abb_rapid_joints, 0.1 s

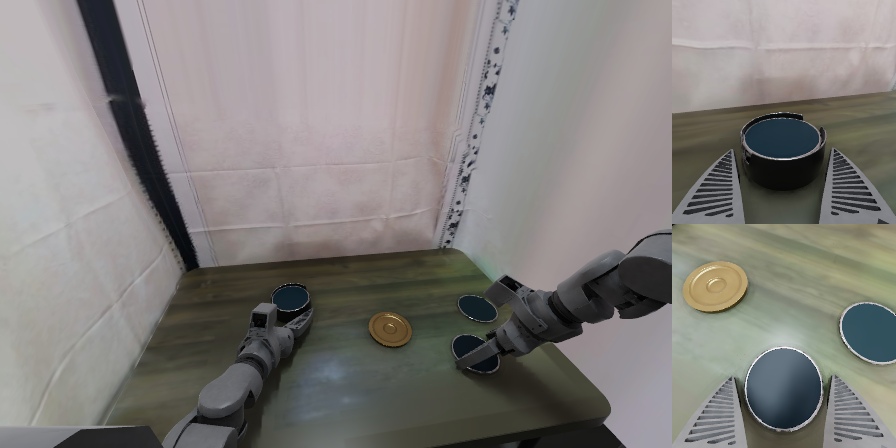R joints -97 -74 6 -123 61 -67 14, 185 -315 16, 35 24 -91, 57 -82 0, 119. L joints 110 2 6 -116 1 19 -2, 311 149 19, 94 -14 -32, -15 -99 1, 119. Base. Camera -240 26 582, 88 -1 -47, -1 -100 0
T_ROB_R: MoveAbsJ [-96.8,-74.0,6.2,-122.5,60.8,-67.3,13.7], vmax, fine, tool0;
T_ROB_R: g_MoveTo 118.9;
T_ROB_L: MoveAbsJ [109.6,2.3,6.0,-115.8,0.9,19.0,-2.3], vmax, fine, tool0;
T_ROB_L: g_MoveTo 118.7;
Set_base [0.0,0.0,0.0];

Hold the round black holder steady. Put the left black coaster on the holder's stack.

T_ROB_R: MoveAbsJ [-97.9,-73.6,7.3,-122.5,60.7,-66.8,13.6], vmax, fine, tool0;
T_ROB_R: g_MoveTo 84.4;
T_ROB_L: MoveAbsJ [109.6,2.2,6.0,-115.4,0.9,18.2,-2.3], vmax, fine, tool0;
T_ROB_L: g_MoveTo 88.8;
Set_base [-0.2,-0.2,0.0];
